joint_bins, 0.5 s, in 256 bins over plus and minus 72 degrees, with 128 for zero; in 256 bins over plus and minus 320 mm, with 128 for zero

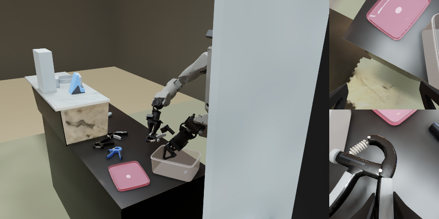R joints -8 -55 33 118 -55 -50 -5, 500 -185 128, 48 40 -78, 61 -79 -3, 22. L joints 39 49 -31 -84 5 42 71, 686 311 262, 29 -49 -82, -87 -50 0, 89. Torso joints -129. Base. Head 0 55. Camera 1363 1346 937, -50 -80 -34, -85 53 0

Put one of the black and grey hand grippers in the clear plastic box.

101 133 153 123 140 127 151 0 128 128 128 128 128 128 128 253 128 128 128 128 128 128
